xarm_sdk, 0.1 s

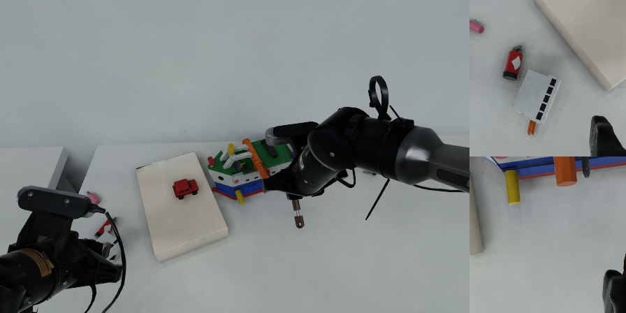R 366 -67 134, 32 10 -94, 20 -98 -3, 11. L 235 252 180, 62 -3 -78, -19 -97 -12, 18. Camera 37 36 585, 68 1 -73, -1 -100 -3
right.set_servo_cartesian([365.8, -67.3, 134.3, -178.1, -19.4, 11.0])
right.set_gripper_position(97)
left.set_servo_cartesian([235.3, 252.1, 180.1, -171.4, -37.5, -16.5])
left.set_gripper_position(151)

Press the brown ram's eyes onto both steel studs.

right.set_servo_cartesian([373.7, -68.5, 129.7, -187.3, -23.0, 23.9])
right.set_gripper_position(0)
left.set_servo_cartesian([229.8, 270.4, 176.2, -179.6, -37.5, -8.2])
left.set_gripper_position(154)
